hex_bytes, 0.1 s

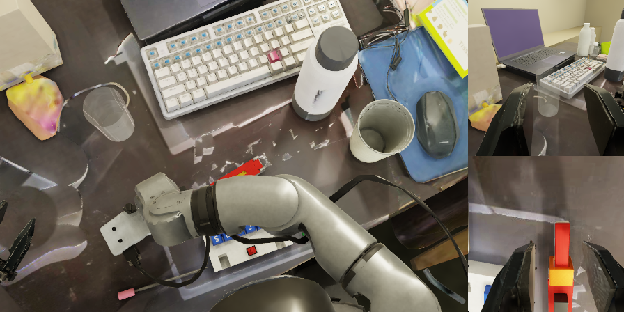R -114 945 85, -8 99 -9, -51 4 86, 36. L -294 786 79, 49 -5 87, 87 -2 -50, 40. Camera 984, 0 98 20, 100 0 0

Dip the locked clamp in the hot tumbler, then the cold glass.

80380C8248008008008B080080080080080080080F
